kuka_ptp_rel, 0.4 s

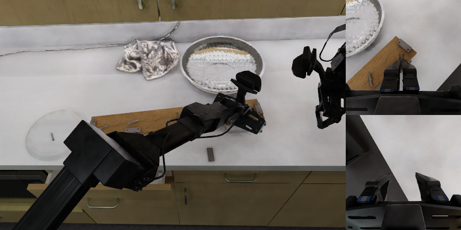R joints -19 27 17 0 46 -81, 375 -438 135, -1 0 -100, 87 -49 -1, 62. L joints -51 68 -41 1 15 0, 454 -266 77, 46 -57 -68, -78 -63 0, 2. Camera -6 -18 715, 61 -3 -79, -13 -99 -6

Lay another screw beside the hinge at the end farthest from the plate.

R: GRIP(63.3)
L: PTP_REL {A1 0.02, A2 0.78, A3 -0.67, A4 -0.05, A5 -0.13, A6 0.07}
L: GRIP(0.0)
